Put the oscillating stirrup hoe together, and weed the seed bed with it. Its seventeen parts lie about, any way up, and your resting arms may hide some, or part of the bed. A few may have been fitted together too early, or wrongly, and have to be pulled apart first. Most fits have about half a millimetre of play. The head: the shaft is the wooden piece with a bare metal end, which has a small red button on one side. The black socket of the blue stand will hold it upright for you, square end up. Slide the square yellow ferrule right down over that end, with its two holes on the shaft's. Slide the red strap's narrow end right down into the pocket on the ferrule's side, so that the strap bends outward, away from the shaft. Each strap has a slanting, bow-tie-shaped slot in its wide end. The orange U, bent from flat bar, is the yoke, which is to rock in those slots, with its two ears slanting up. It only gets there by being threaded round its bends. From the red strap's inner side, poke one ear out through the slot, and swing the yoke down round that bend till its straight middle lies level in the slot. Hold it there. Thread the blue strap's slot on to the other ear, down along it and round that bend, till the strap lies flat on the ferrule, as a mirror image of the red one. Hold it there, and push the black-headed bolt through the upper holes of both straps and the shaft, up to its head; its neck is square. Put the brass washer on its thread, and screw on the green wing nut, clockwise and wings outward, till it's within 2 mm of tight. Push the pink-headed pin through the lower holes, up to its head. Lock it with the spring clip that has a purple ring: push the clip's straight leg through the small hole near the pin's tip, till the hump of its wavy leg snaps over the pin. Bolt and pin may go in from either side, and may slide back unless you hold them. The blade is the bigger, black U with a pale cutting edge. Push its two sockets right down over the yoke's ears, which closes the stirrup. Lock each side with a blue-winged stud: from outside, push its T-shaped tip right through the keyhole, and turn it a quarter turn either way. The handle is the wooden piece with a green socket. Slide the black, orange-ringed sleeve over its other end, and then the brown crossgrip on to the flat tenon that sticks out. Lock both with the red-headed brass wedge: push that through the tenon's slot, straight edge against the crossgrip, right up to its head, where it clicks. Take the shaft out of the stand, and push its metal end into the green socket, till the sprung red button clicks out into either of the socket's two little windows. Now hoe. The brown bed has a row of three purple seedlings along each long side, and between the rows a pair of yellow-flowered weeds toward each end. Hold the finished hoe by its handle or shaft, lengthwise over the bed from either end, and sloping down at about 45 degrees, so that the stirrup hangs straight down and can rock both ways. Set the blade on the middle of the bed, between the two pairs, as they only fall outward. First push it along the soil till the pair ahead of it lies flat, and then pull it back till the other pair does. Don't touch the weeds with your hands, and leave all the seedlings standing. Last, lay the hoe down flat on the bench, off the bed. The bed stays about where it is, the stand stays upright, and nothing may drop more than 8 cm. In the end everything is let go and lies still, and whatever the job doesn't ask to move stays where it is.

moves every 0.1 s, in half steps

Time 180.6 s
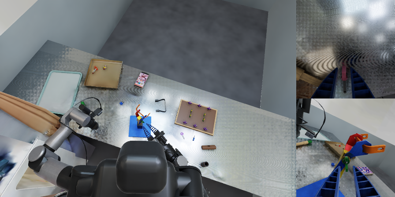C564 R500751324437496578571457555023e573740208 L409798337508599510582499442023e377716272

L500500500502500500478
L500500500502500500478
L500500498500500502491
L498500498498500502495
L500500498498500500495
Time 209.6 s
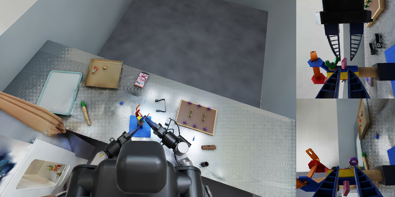C564 R499758337429501570499600498027e571748225 L490758323573501568499600499012e410748216

hold
hold
L477508505489496495500
L453514511477490491500
L450518519473486494500
L463516523475488493500
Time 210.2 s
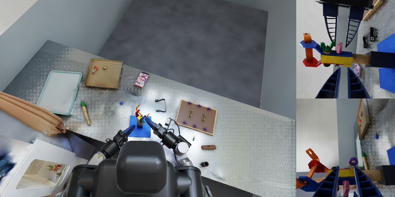C564 R499758337429501570500600498027e571748225 L482761326568509573507598482012e400743220

L477512523481492495500
L481510521483494496500e404450606
L474518530471490492506
L464524543462484489506
L457526556456482488510
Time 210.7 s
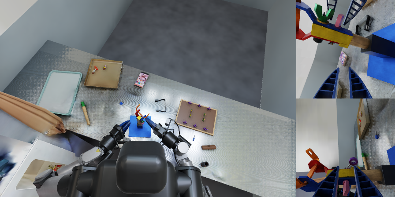C564 R499758337429501570499600498027e571748225 L473767335559525577520588456019e380731245

L452528563451478485507
L451526569451476485511
L449530572449476485508
L452528575451478485511
L452526575454478486508
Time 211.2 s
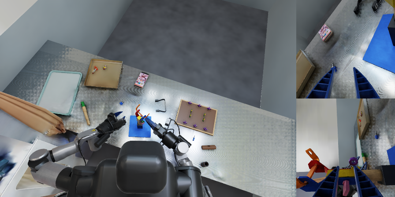C564 R499758337429501570500600498027e571748225 L460777352549553569545553428036e376717267

L458526573458478488511
L461524570460480487508
L468522561464482489511
L466518561469482492507
L477518550473486492500
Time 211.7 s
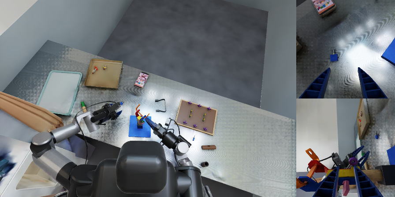C564 R499758337429501570500600498027e571748225 L451784366545571555562519424051e381704285

L480516547479488493500
L485518540481490495500
L487516536483492496500
L495516533487492496500
L498522531489492495500
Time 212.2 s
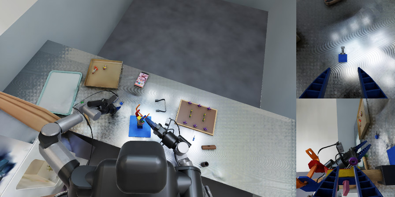C564 R499758337429501570500600498027e571748225 L449790375545577546568504427051e388701294

L500514518494496497500
L499504506
hold
hold
hold
L505510507500502500487
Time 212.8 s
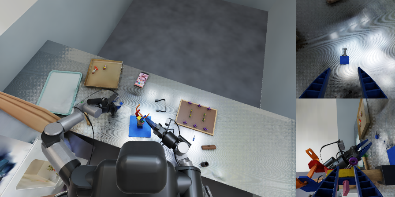C564 R499758337429501570500600498027e571748225 L449791377545577545569502428049e390704295

L510520513500504500487
L512524512500504498493
L510522513
L507516509
L507512507
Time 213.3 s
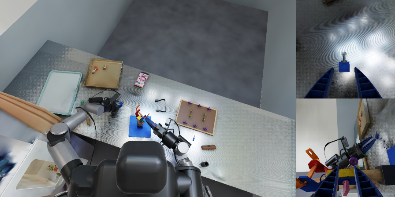C564 R499758337429501570500600498027e571748225 L452796380547577544567502426039e395709297

L505510505
L505510505
L503508506
L505508503
L503506504
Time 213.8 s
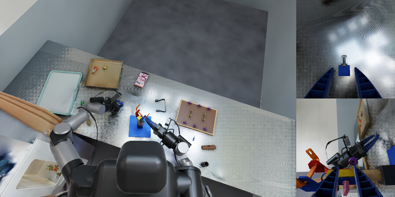C564 R499758337429501570500600498027e571748225 L453798381547577544567502426039e397712298

L503506504
L503506504
L502504500
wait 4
L498502500
hold
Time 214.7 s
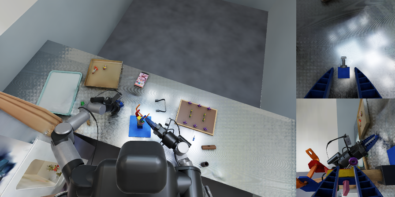C564 R499758337429501570500600498027e571748225 L453799381547577544567502426039e398713298

hold
hold
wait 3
L500500498498502500461
L500500498498502500461
L498500500500500500477
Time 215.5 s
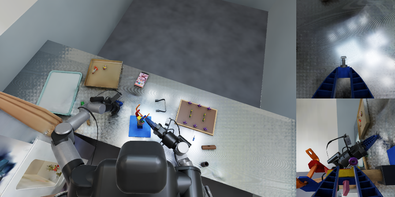C564 R499758337429501570500600498027e571748225 L453799381547577543567501425021e398712298

L500500500500500500480
L500500500500500500480
L500500500500500500480
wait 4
L500488502
L500476502502498500490
L501450504
L503432504
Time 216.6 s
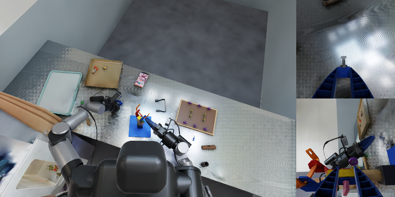C564 R499758337429501570500600498027e571748225 L453793381547577544568501426021e396709298

L503452506
L503482504
hold
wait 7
L502484500508500501490
L504468499514498502490
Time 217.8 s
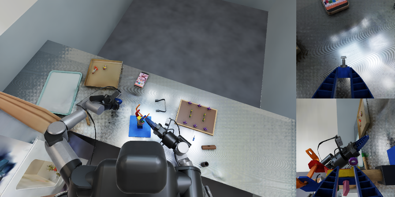C564 R499758337429501570500600498027e571748225 L453787382546575548568505427021e393705297

L506466497519500503490
L507472495521502505490
L507476493523502505490
L509476493525502503490
L509476491528504500490
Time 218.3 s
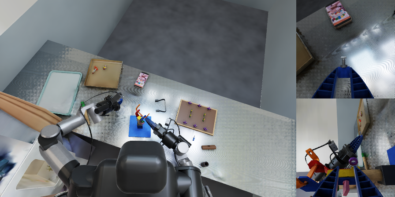C564 R499758337429501570500600498027e571748225 L455779381544564563567523429021e387705291

L509470491532506500490
L511462488542510498490
L514454488550516497490
L520452481552528495490
L520448481554538495490
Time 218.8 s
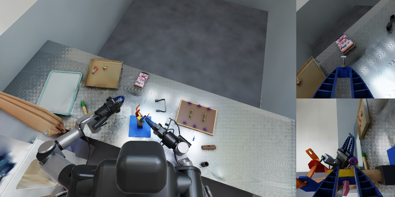C564 R499758337429501570500600498027e571748225 L461765378559531574554553435021e383720278

L516448482546546498490
L516450482537552503490
L516444488530560514490
L520444487523562521490
L523442489515560532490
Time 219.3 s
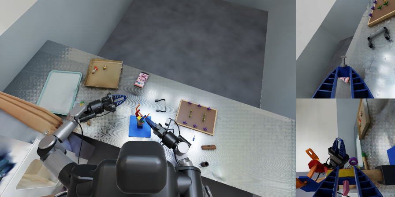C564 R499758337429501570500600498027e571748225 L467752372589522539511574433021e386714285

L524446485508558541490
L524444487501550550490
L526446486498542557490
L530444482497532563490
L533448477495524567490
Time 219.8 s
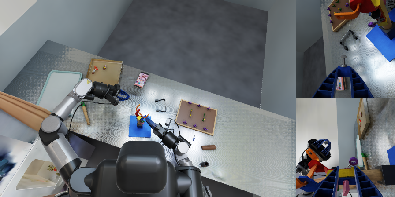C564 R499758337429501570500600498027e571748225 L473740366575566503450559437021e397689302

L535458473498516555490
L535470475500508540490
L518488483501504520490
L509494495
L498504500
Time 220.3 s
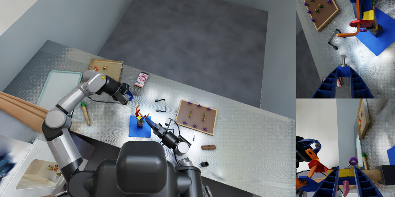C564 R499758337429501570500600498027e571748225 L478735362557582499434545440021e406676306

hold
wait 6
R521500479
R543500458
R556492470494500485500
R557478490488500469500
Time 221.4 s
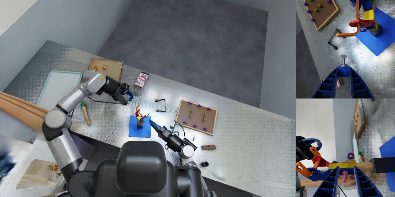C564 R509758332429509570506600493027e578743220 L478735362557582499434545440021e406677306

R547478506497500462500
R534490509503498461500e582442535
R533502520512498456500e542468526
R538502529521500451500
R541508533532498451500
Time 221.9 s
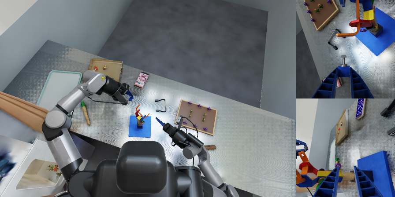C564 R520758337438530573546589503027e596730228 L478735362557582499434545440021e406677306

R541508537544494452500
R539518533543490460500
R530520528538486468500
R526526525534482471500
R518522512519486479500
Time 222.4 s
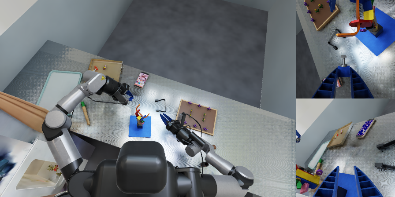C564 R528761345439521576568564536027e609712246 L478736362557582499434545440021e406677306

R516516512523482479500
R521518523537472475505
R531528532542462466505
R533532536537456463500
R532530540533452461500
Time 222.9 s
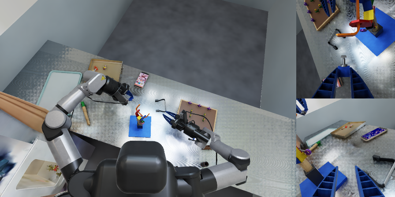C564 R534767349421518559561529573031e607705264 L478736362557582499434545440021e406677306

R530532542524452456500
R528532543518452453500
R524534543509454450500
R522540543502460445500
R514550544496466442500
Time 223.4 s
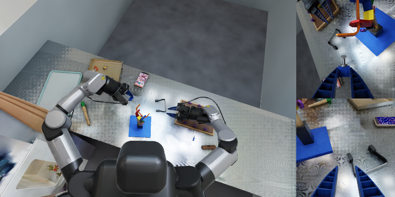C564 R541780358419553526532502595031e597701286 L478736362557582499434545440021e406677306

R508562543492474441500
R486556532495484464500e440512551
R469544521500494488500e457532526
R479526507
R494510499
